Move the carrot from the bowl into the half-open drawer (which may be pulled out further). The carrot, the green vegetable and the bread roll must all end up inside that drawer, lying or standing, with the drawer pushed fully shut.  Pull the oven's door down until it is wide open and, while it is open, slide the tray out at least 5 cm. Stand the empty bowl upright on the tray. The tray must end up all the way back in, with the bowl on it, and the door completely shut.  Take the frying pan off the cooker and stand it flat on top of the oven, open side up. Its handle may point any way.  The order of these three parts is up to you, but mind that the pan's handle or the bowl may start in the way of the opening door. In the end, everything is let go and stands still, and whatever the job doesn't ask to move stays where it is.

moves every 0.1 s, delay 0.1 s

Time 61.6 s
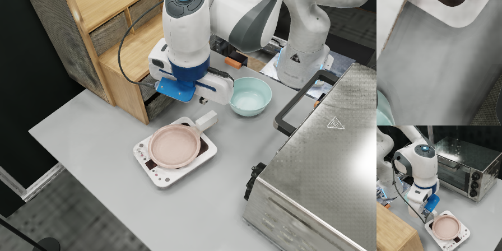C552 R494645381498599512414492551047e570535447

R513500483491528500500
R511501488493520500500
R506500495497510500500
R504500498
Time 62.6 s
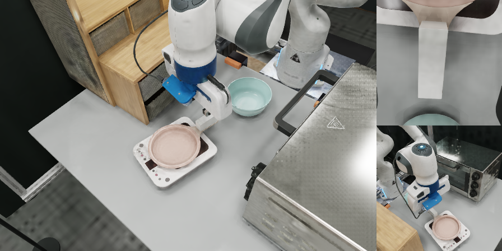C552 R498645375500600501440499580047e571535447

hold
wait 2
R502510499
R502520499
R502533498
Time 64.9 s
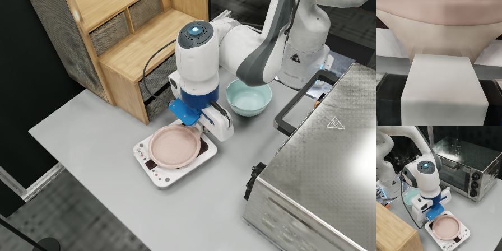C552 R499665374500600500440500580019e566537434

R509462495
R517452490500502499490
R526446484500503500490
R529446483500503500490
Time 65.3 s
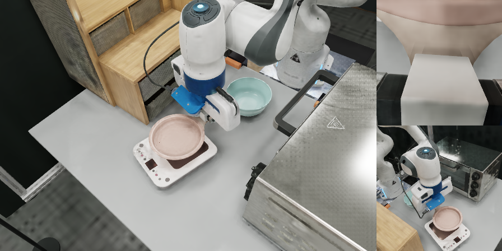C552 R504649371500600500441500581020e571535445

R529448484500503500490
R529448484501503500490
R530451481501503500490
R533456479501503500490
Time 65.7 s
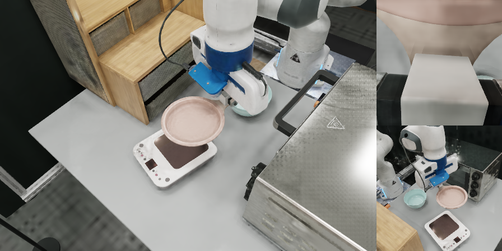C552 R516627364500600500445500584020e577534457

R538468476500504499490
R542476475500504499490
R548487471500504499490
R551493468500504500490
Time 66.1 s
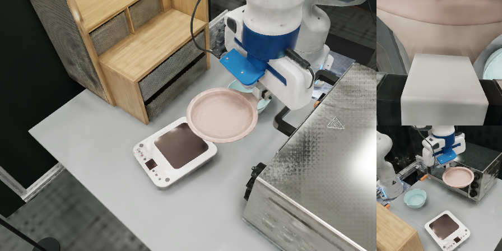C552 R532614354500600500450500586020e580534460

R552498466500504500490
R552500465500505500490
R552500465500505499490
R553500465500504499490
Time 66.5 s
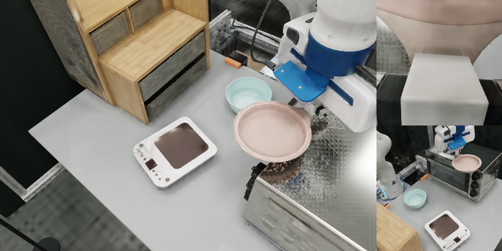C552 R554613340500600500455500590020e582534454

R552500465500504499490
R551500466500505500490
R534507477500503500490
R518515487
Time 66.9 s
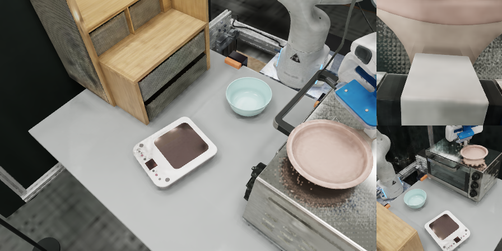C552 R575614327500600500461500592020e583534444

R502515497
R501509499
R501502500500501500514
R500500500500501500513
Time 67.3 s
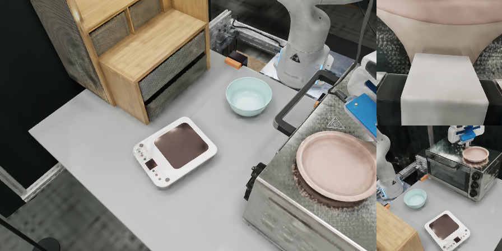C552 R578618325500600500462500592020e583534441

R500500500500500500511
hold
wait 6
R500488500
R500475500
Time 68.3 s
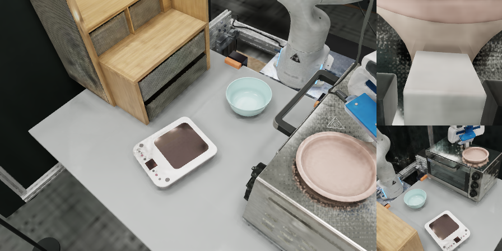C552 R578618325500600500462500592032e583534441

R491471510499495498500
R483478520499490497500
R468499536498483494500
R461512545498478493500
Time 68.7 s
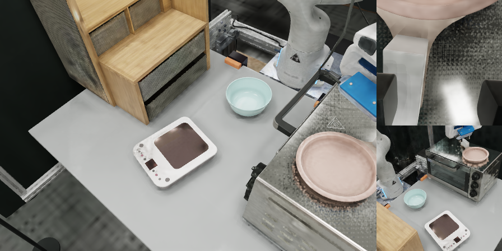C552 R573609330503600499452502588032e583534448

R457519550497477493500
R458517548496477493500
R462518546497477493500
R460522546498478493500
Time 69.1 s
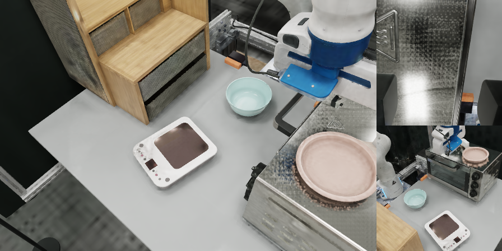C552 R555615350512599499425510566032e581534462

R461527544499479493500
R462529542499479493500
R463533541500479494500
R464536541501480495500
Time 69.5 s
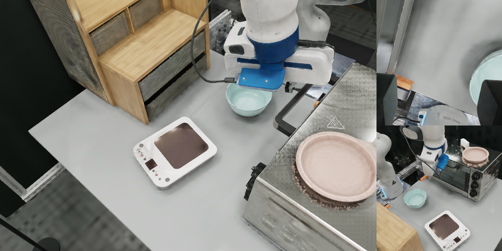C552 R539626368522598503410519539032e578535467

R465539539501480495500
R464540538501480494500
R463540539501481494500
R463540538501481495500
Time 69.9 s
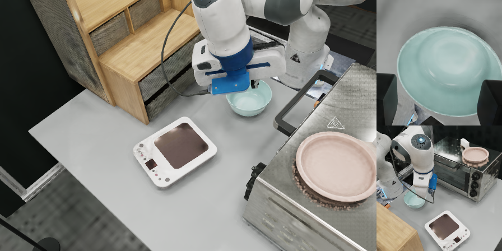C552 R524642386528595512404526511032e574535463

R471531529501485496500
R478523522501489497500
R490510509500494499500
R496503503
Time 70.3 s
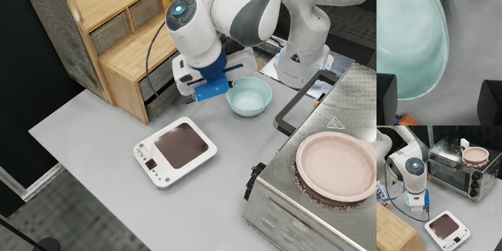C552 R514654397530593520405532493032e570535453

hold
hold
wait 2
R504508502
R506516504
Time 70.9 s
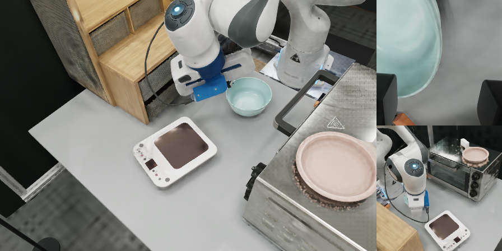C552 R513654397529594520405531492032e569535453

R509525506501500500500
R508529506
R508526504
R506523503
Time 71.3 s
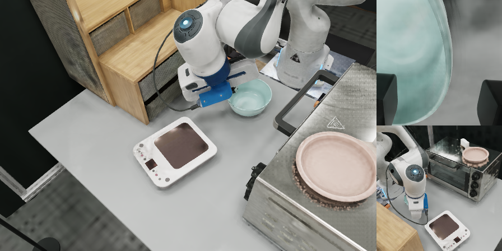C552 R517664400529593521405532492032e568535448

R504516502
R502512501
R501506500500500500469
R500502500500500500469
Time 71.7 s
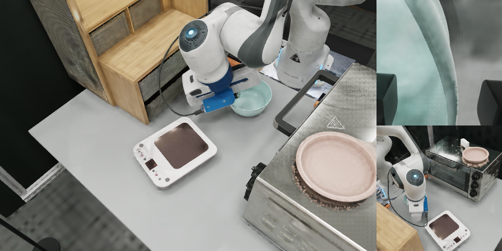C552 R519670401529593521405532492025e567536444

R500500500500500500483
hold
hold
hold
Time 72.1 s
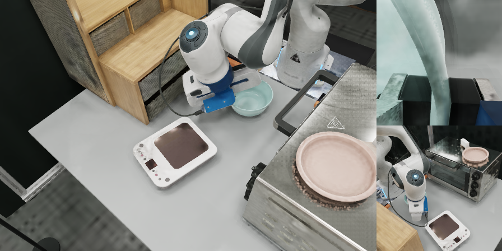C552 R519670401529593521405532492005e567536444

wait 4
R499489500
R499478500
R493467496
R487465492
R469479480
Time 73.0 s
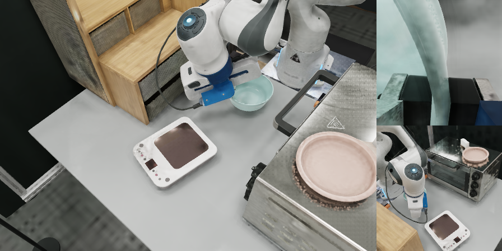C552 R517661400529594520405531492005e568535449

R458491470
R448501463
R448501461
R448497462
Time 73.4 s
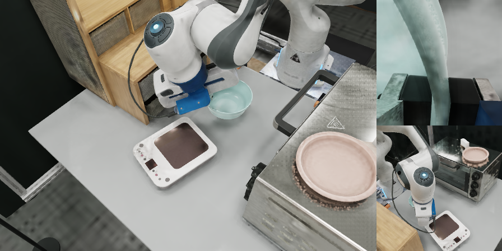C552 R500657388528594521405530492005e564538434

R448497464
R448499464
R448499462
R450500464
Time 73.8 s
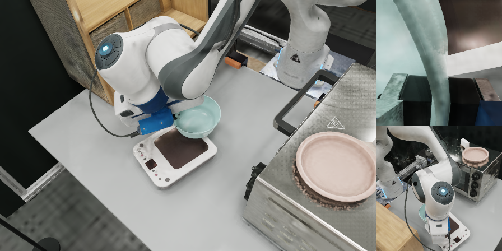C552 R478656373528594521405530492005e556549413

R452501465
R470510478
R486517488e482519493
R499516497e492506500
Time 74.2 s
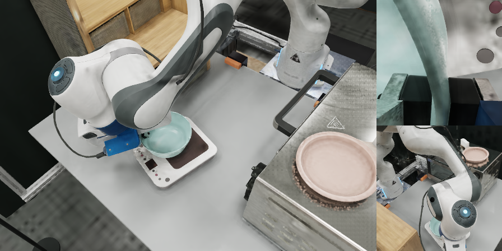C552 R462658362529593522405531492005e545562403

R499509498
R500505500499500499522
R501505499499500499522
R500504499499500499516
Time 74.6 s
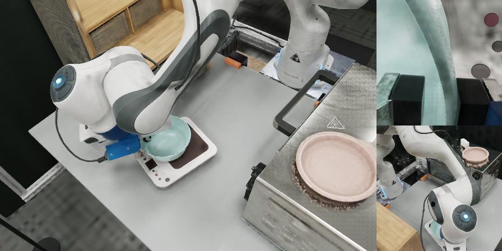C552 R462661362529593521405532492010e544563402

hold
hold
R501502499
R501502499
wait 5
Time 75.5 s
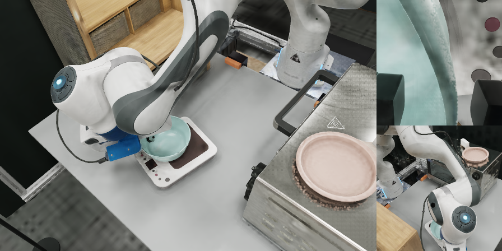C552 R462662362530593521406532492026e543564403

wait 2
R496489498
R492478495
R505467495502510501500
R521466498504520501500
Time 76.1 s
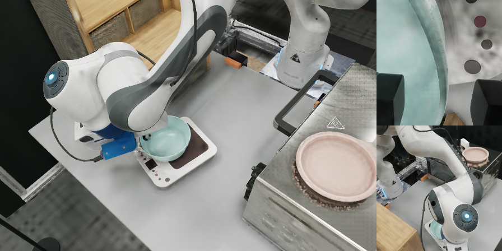C552 R461656360530593520405532495026e544562404

R543470500506530501500
R553473502507536502500
R558476504507538502500
R558476503506539502500
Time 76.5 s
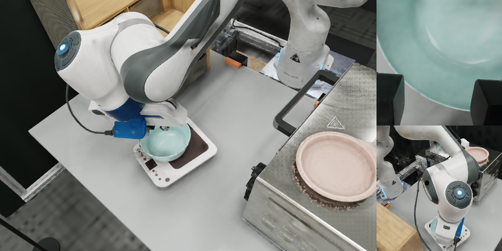C552 R477644360537592513413529540026e553552411

R557476503506539502500
R556477503507538502500
R557476504507538502500
R554477504507537502500
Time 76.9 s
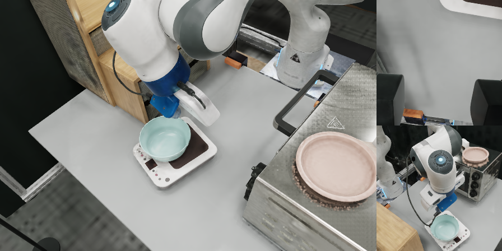C552 R500633360539592500450521584026e565539430

R533486504504522502500
R534487503504522502500
R521494501504517501500
R537486503504522502500
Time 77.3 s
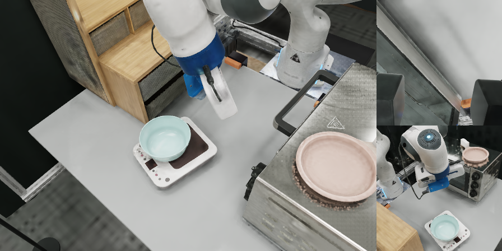C552 R515626361535593492485514598026e570535450

R522491504503518501500
R536485503504523502505
R543483503506532502505e524503537
R536486502504522502500e521503529
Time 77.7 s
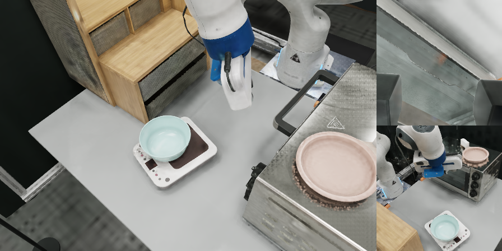C552 R528620361531594487518508598029e574535463

R537485504504524503500
R539484504507534501500
R548480502506531502500
R539484505504523502500
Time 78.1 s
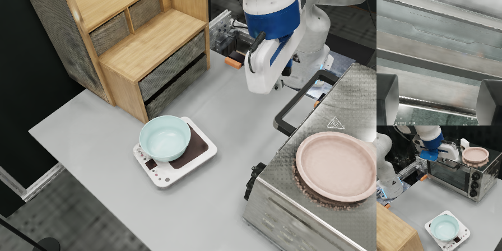C552 R544612361523596483556501583031e583537475

R511496504502512501500
R502501501
hold
hold
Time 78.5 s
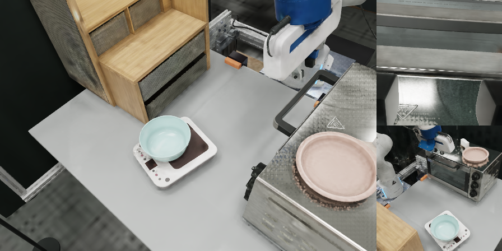C552 R551610362519597482568500573031e588539480

hold
hold
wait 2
R504511497
R508522494500499500500
